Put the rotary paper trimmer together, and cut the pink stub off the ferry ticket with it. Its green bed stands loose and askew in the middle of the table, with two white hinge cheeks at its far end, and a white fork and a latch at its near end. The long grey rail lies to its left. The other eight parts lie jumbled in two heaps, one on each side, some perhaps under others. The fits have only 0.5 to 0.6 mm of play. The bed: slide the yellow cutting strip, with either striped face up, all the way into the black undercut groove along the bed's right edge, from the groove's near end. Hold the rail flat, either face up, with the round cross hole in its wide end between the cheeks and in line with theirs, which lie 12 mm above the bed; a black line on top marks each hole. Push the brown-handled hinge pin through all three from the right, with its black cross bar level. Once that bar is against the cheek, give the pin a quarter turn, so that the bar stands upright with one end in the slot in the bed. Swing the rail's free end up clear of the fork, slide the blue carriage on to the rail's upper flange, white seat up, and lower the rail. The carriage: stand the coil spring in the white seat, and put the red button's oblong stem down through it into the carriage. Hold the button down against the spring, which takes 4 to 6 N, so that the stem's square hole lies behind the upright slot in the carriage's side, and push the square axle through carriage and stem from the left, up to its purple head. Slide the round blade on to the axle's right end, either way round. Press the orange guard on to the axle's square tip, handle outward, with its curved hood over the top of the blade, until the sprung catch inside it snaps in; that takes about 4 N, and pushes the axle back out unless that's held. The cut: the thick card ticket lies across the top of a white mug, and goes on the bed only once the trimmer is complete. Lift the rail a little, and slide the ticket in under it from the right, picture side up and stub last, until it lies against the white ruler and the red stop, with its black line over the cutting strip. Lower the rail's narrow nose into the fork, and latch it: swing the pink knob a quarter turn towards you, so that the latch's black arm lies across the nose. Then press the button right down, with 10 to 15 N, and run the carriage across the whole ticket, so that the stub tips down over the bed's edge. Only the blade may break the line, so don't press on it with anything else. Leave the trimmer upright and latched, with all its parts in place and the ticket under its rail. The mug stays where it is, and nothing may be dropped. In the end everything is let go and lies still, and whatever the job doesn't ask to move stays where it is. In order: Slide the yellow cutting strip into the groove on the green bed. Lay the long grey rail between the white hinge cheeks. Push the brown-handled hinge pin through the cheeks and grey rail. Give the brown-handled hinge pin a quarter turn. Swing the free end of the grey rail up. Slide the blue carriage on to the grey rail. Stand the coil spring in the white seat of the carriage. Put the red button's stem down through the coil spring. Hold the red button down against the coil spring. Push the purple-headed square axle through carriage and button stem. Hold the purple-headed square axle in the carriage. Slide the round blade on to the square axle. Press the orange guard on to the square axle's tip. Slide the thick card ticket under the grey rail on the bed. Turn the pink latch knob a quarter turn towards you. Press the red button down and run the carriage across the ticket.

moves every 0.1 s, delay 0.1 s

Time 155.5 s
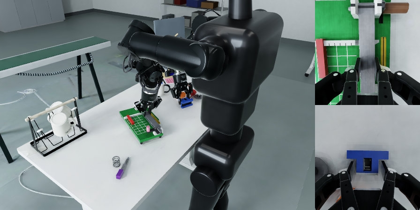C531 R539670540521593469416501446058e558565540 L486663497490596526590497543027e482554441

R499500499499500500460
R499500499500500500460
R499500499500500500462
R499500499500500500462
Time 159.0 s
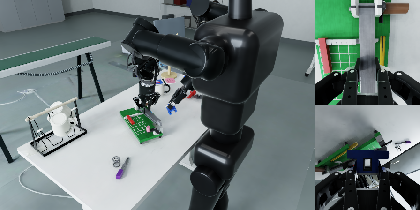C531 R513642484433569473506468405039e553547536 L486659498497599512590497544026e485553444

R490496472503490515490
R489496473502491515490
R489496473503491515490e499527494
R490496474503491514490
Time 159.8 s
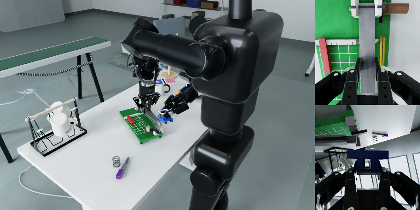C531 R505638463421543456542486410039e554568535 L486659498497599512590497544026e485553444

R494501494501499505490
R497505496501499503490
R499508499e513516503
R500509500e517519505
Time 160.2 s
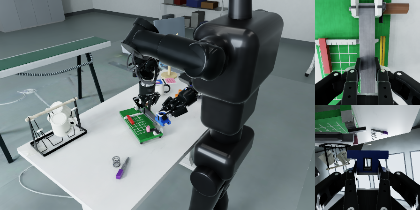C531 R503639460419538455545490411039e560577538 L486659498497599512590497544026e485553444

R499509503
R499508501
R499508500500500501490e514514502
R500505499e518516503
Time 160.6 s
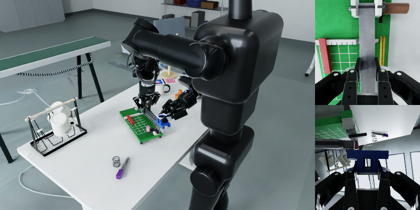C531 R503642460419538455545490411039e565582538 L486659498497599512590497544026e485553444

R499505504
R499501502
R499501502
R500501502
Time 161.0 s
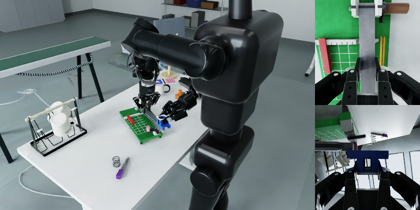C531 R503643460419537455544489411039e569586539 L486659498497599512590497544026e485553444

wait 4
R502501501500499500490
R505502503500498500490
R504504502e514507504
R501506501e516512502
R500507502
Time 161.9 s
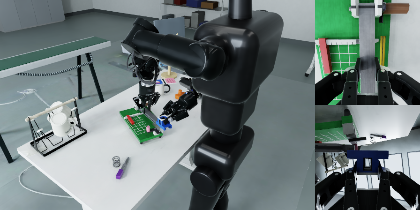C531 R505645460420538453546490412039e571587540 L486659498497599512590497544026e485553444

R500507501
R500504500
Re506504500
Re505504500
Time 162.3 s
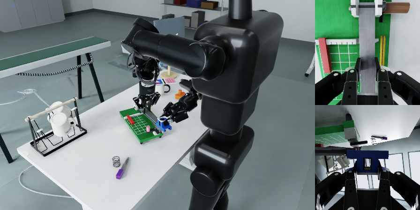C531 R504646461419537454546490412039e574589540 L486659497497599512590497544026e485553444

hold
R499501502
R498501504
R497502505
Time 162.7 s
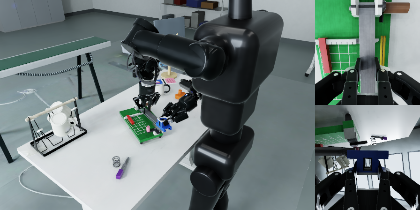C531 R504646461420537453546490412039e575590540 L486659497497599512590497544026e485553444

R497502506e510504502
R497502506e512505503
R497502507
R497502506
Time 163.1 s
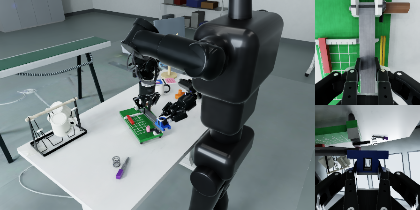C531 R503647462420537453546490412039e577591541 L486659497497599512590497544026e485553444

R497502506
R497502506
R497502507
R497502507e507502502
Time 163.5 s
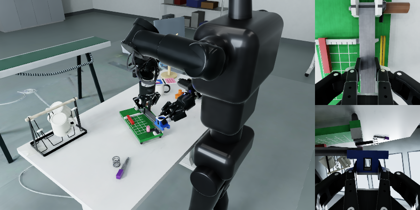C531 R503647464420537453547489412039e578591541 L486659497497599512590497544026e485553444

R496502508e508503502
R497502507
R497502507
R498502506
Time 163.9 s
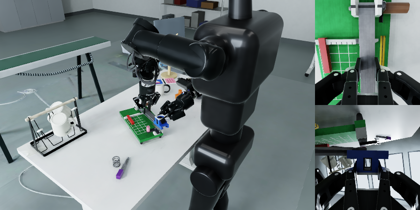C531 R502647466420537453546489412039e580591542 L486659497497599512590497544026e485553444

R497503507
R498502505
R499502504
R499502503
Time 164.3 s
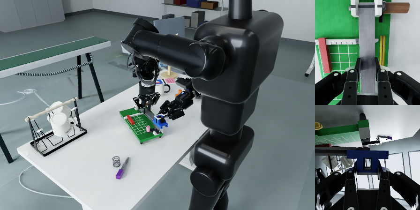C531 R501647467420537453546490412039e580591542 L486659497497599512590497544026e485553444

R499501502
R499502503
R500501502
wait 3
L500500500500500500514
L500500500500500500511
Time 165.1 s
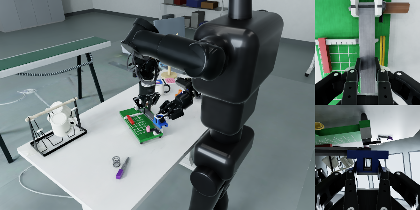C531 R501647468420537454546490412039e580591542 L486659497497599512590497544027e485553444

L500500500500500500508
R500498497
R500498498
R500498498
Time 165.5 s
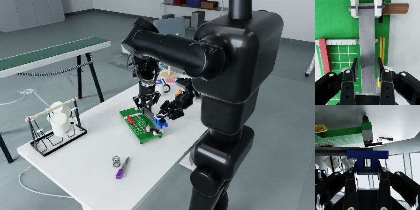C531 R501648468420538454545490412039e580591542 L486659498497599512590497544036e485553444

R500499498499499501509 L495487496
L489473494
L486471495
L480480489
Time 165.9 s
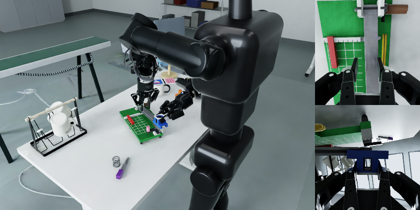C531 R501648468420537454546490412039e580591542 L484653496498599512590497543036e483548442

L474487482500498500500
L471490480500497500500
L479495474500494499514
L486498468499491499514
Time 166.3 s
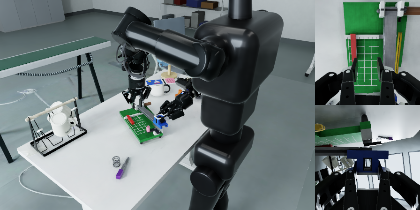C531 R501648468420537453546490412039e580591542 L474647489497599512589497546038e478543435

L488500466498490499509e494486483
L490501467499489499500e496485484
L491501466499489499500
L493501465499489498500
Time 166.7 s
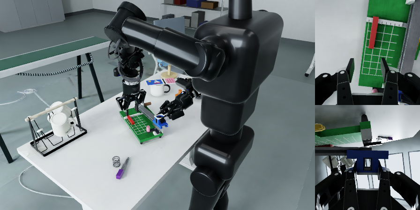C531 R501648468420537453546490412039e580591542 L470648476498600510581496558049e475539427

L493502465499489499500
L493502464498488499500e497490482
L493502465498489498500e498490484
L493501467499489499500
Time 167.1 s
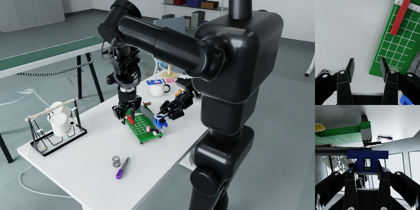C531 R501648468420537453546490412039e580591542 L467649462498600507571496571049e472536419

L493502465499488498500
L494502465499489498500
L494503465499488499500
L494503465499488498500e500494482
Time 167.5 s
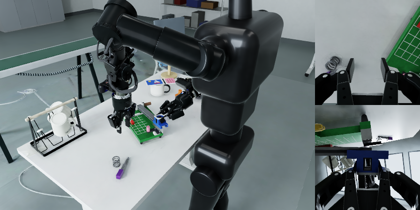C531 R501648468420537453546490412039e580591542 L464650448499600505559496581049e471534411

L494502465499489498500e501494483
L493502466499489499500
L494503468499489499500
L495504471499490499500
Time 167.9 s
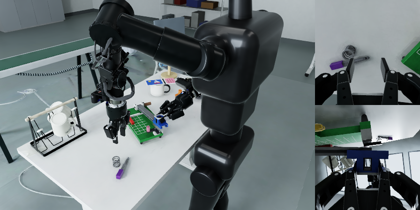C531 R501648468420537453546490412039e580591542 L461651434500600503545497589049e470532403

L497503480500493499500
L499509487500495499500
L500513491500497499500
L500514491499498499500
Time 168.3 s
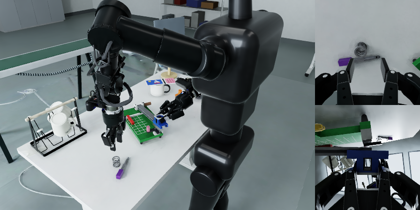C531 R501648468420537453546490412039e580591542 L460654427501600503537497593049e470533398

L499511493499498499500
L499509495
L500508496500498500500
L501508496
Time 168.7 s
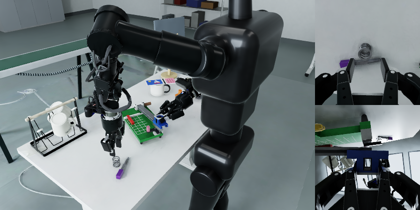C531 R501648468420537453546490412039e580591542 L459658424502600502535497594049e469536399

L501507496
L500507495499499500500
L499505497
L500503498
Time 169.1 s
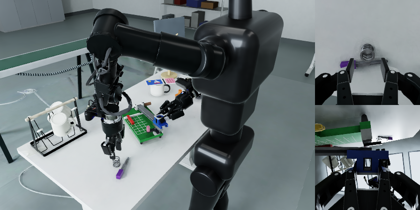C531 R501648468420537453546490412039e580591542 L459660423502600502534497594049e468538399

hold
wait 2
R499500502
R498500504
R497501505
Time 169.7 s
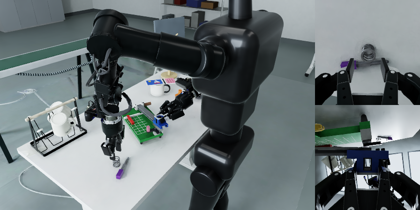C531 R501648468420537453547489412039e580591542 L459660423502600502533498594049e468538399

R496500506
R496500506
R496500507
R496500509
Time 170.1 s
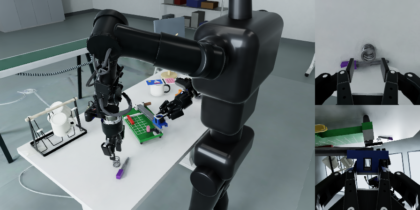C531 R501648469420537452547489413039e580590542 L459661423502600502533498594049e468538399

R494500511
R494501510
R493502512502503500500
R492503515502503500500
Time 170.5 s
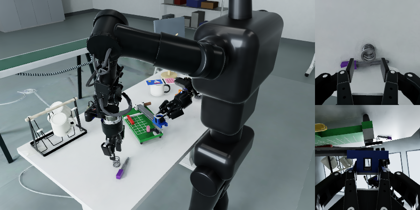C531 R500648469421536451549488413039e580590543 L459661423502600502533498594049e468538399

R500500500500500500500
hold
hold
R499500502
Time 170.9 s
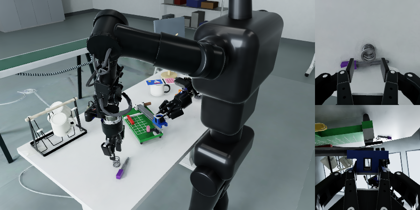C531 R500648469421536451549488413039e580590543 L459661423502600502533498594049e468538399

R499501502501502500500
R500502502502503500500
R500502502
R500500502
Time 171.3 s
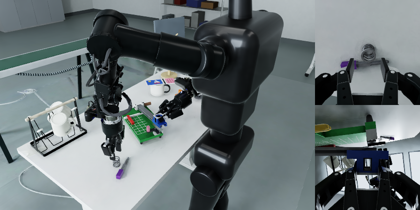C531 R500648470420537453546490412039e580590543 L459661423502600502533498594049e468538399

R499500503
R497500505
R496501507
R495501509
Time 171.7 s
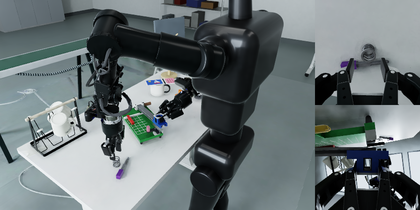C531 R500648470420537452547489413039e580590543 L459661423502600502533498594049e468538399

R495501509
R493501511
R493501513
R494501512
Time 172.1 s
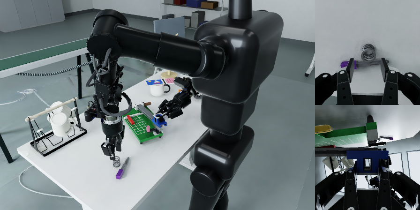C531 R500648470421537451548489413039e580589543 L459661423502600502533498594049e468538399

R495500508
R495500507
R495500507
R496500507
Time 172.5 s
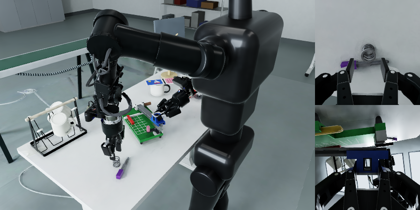C531 R498649474420537453547489412039e580589544 L459661423502600502533498594049e468538399

R495499508
R495500508
R496500507
R496500507
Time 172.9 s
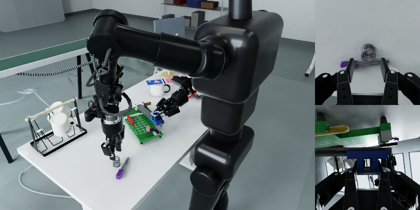C531 R497649476420537453547489412039e580588544 L459661423502600502533498594049e468538399

R496499507
R495500507
R495500507
R496499506
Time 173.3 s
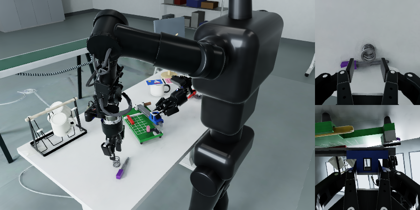C531 R496650478420537453547489412039e580588545 L459661423502600502533498594049e468538399

R497499504
R498499502
R498499502
R499499501
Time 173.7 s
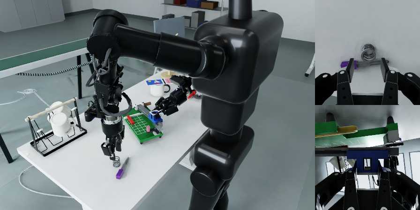C531 R495650480420537453547490412039e580587545 L459661423502600502533498594049e468538399

R499499501
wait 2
R499502500502501501500
R499505500503501502500
R501506497502500501500
R502507497503500501500
R501507497503500501500
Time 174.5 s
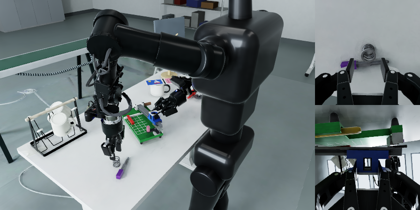C531 R495651480418537456545494411039e580588544 L459661423502600502533498594049e468538399

R501507497503500501500
R501506498
R502506498502499501500
R502506498503499501500
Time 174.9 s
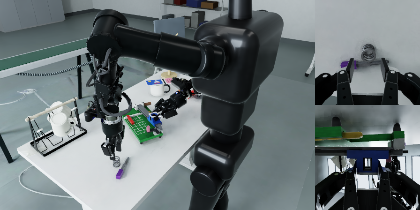C531 R494653480417537458545499411039e579590543 L459661423502600502533498594049e468538399

R502507497503500501500
R502507497
R502507497502500500500
R501506498503500501500
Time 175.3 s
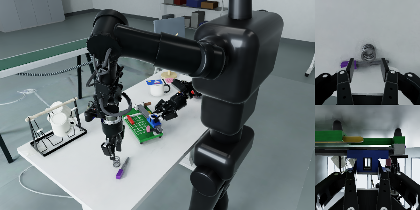C531 R494655480417537459545503411039e579591541 L459661423502600502533498594049e468538399

R502505498
R502503498
R502502498
R502502498
